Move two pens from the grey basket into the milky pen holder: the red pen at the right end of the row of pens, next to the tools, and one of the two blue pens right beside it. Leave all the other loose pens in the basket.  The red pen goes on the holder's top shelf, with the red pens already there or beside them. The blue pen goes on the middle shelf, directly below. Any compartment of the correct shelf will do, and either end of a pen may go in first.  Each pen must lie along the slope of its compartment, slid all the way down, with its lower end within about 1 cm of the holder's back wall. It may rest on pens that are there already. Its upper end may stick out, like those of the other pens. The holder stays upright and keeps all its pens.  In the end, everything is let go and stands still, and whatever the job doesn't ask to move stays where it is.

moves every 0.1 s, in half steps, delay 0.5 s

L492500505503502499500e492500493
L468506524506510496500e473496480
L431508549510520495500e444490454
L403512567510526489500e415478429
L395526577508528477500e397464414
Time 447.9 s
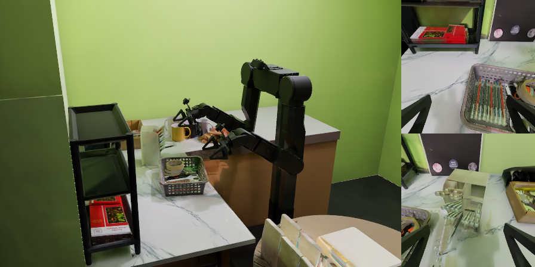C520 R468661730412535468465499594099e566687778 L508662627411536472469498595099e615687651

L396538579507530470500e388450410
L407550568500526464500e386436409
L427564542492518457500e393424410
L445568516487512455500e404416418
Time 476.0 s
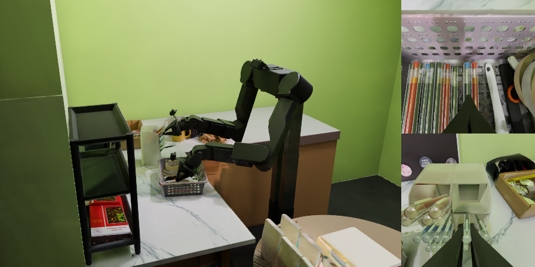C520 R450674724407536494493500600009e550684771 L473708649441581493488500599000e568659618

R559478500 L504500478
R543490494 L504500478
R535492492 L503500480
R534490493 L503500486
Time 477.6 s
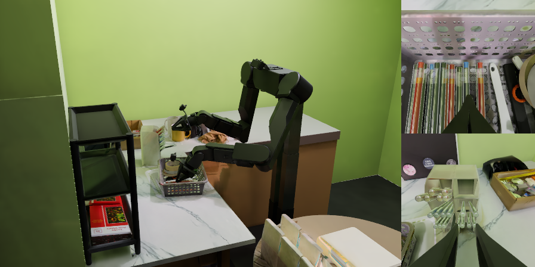C520 R463667727407536495494499600023e557686774 L473708647441580493488500599000e569659617

R509504493
R505500498
hold
hold
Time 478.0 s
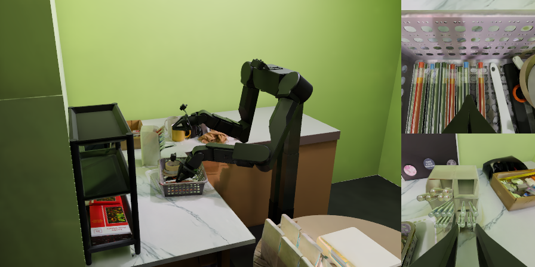C520 R464667727407536494494499600023e558686774 L473708646441580493488500599000e569659617

hold
hold
L500498500
L500496500
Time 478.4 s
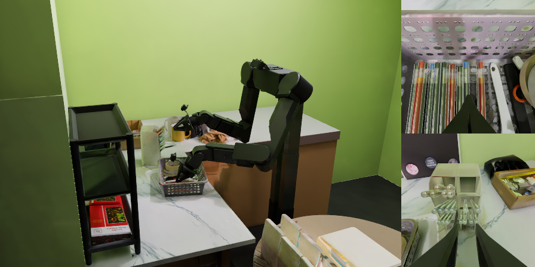C520 R465667726407536493493500600023e559686774 L473708646441580493488500599000e569659617

L498490499
L497484501
L496474501
L492464504
L488464515501500504517
L484468526500502506517
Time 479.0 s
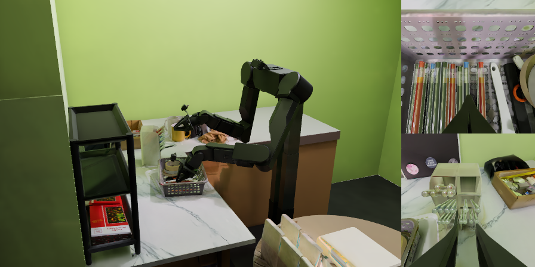C520 R466667726407536493493500600023e559686774 L473708646441581493488500599000e569659617

L481472527500504506514
L481480529500504506500
L480484531500504506500
L481486534500504506500
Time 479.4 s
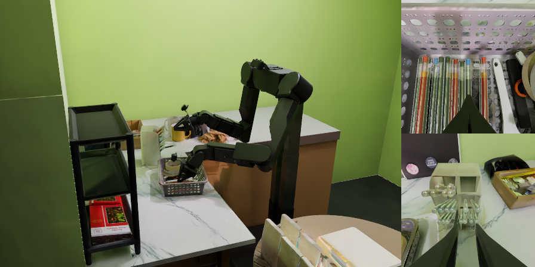C520 R466667726407536493493500600023e559686774 L475707646444583492486500599001e569658616

L481490534501504504500
L482496532502504505500
L483498530
L485498524
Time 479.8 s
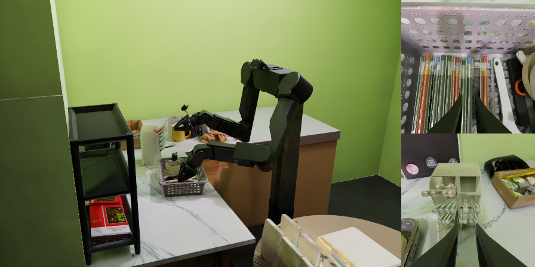C520 R466667726407536493493500600023e559686774 L476707646444583491485501599016e569658616

L486494520
L489494519
L489494519
L489492519
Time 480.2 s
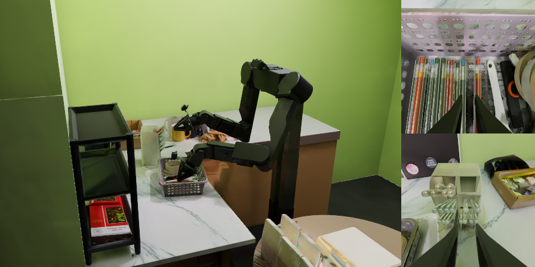C520 R466667726407536493493500600023e559686774 L475706648442581492486500599016e569659617

L490494516
L493494508
L496498501
hold
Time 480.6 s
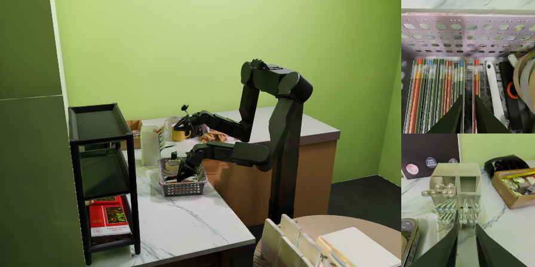C520 R466667726407536493493500600023e559686774 L474707649442581492486500599016e568659618

hold
hold
hold
hold
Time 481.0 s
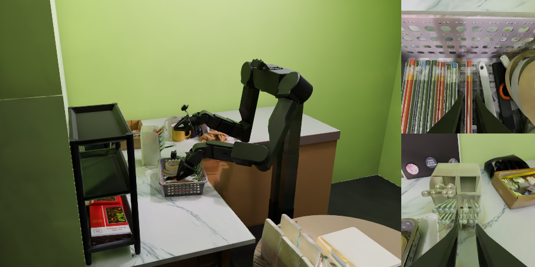C520 R466667726407536493493500600023e559686774 L473707651442581493487499599016e567659619

hold
hold
L496500499
L494502500500502500500
L496508501
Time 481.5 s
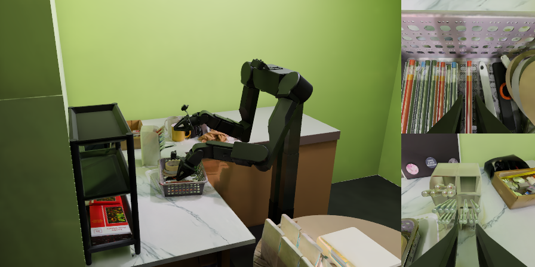C520 R466667726407536493493500600023e559686774 L473707651442581493487499599016e567659619

L496510499
L501512498
L503512499
L503510499
L504510501
L504508501
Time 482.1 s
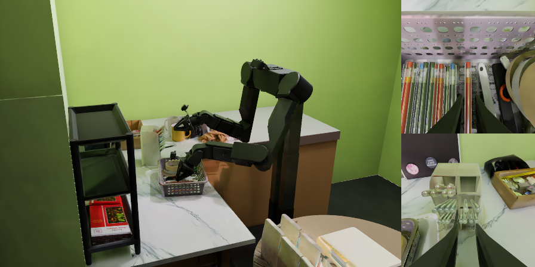C520 R466667726407536493493500600023e559686774 L473708651441581493488500599016e567659619

L506506502
L506506502
L506506502
L504504501
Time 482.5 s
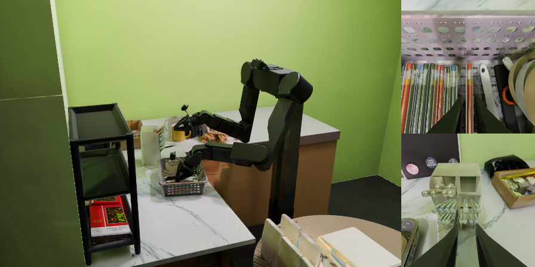C520 R466667726407536493493500600023e559686774 L472708651441580493488500599016e567659620

hold
L502506501
L502508501
L500508500
L502508501
L504506501
L504504501
L503504503
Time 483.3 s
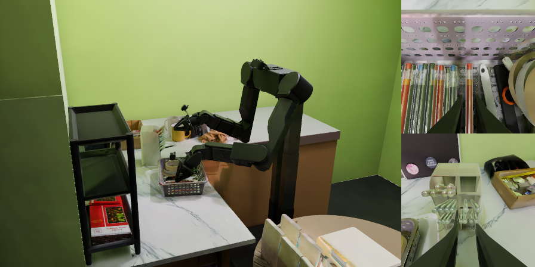C520 R466667726407536493493500600023e559686774 L472709651441580493488500599016e567660620

L502504501
L503504503
L502504501
L502504501
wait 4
L500502500
L500504500
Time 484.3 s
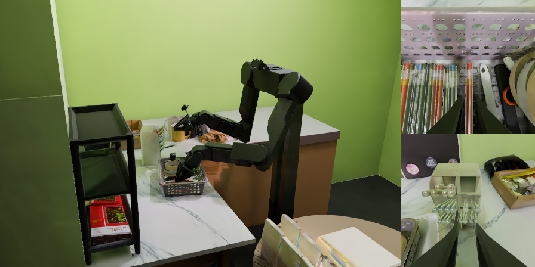C520 R466667726407536493493500600023e559686774 L472709651441581493488500599016e567660620

R513502475496492511505 L500504500500500500484
R529502451492484523505 L502502501500500500484
R543516435490478522500 L502500501500500500493
R540514436492478523500 L502500501500500500493
R537514441492478521500 L500470500500500500493
R535516440492478521500 L500440500
R522524463498486510500 L496440501
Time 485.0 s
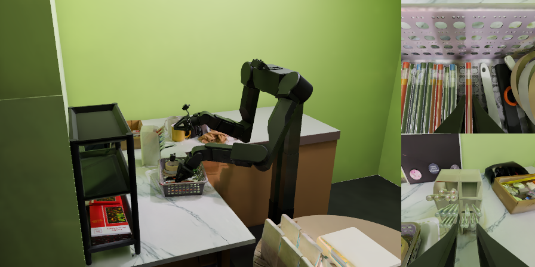C520 R467666723405529490490500599026e561687774 L472710651441581493488500599008e567660620

R515528471501490504500 L485422495497504508493
R515516469496490511500 L485408482493502506493
R523520460496486511500 L480390478494500511493
R515526471501490504500 L482412485497502509493
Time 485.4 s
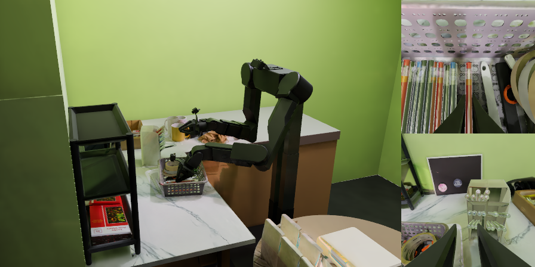C520 R475664711404508474474505596027e568687776 L473709651444582493487499599008e567660620

R517524466498488510500 L480418491495494509493
R525516454493482519500 L480414486495482509493
R523528461499486508500 L475420497496490511493
R521532461500486511500 L471422515497486514493
